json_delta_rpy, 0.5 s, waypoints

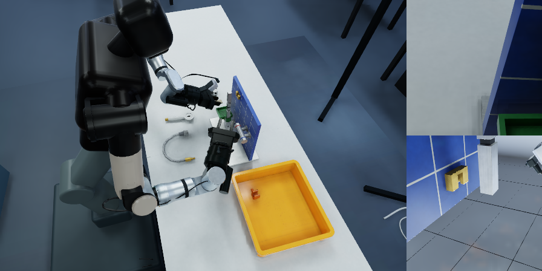R 354 -82 248, 48 86 14, -88 48 3, 36. L 394 162 112, 87 0 -49, 2 -100 3, 23. Camera 92 -727 1114, 15 57 -81, 97 -26 0

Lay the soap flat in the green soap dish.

{"right": {"position": {"x": 0.0, "y": 0.1, "z": 0.2}, "rotation": {"roll": 0.0, "pitch": -0.1, "yaw": 0.1}}, "left": {"position": {"x": -13.9, "y": -54.8, "z": 9.6}, "rotation": {"roll": -1.6, "pitch": -0.1, "yaw": -0.7}, "grip": 0.00}}
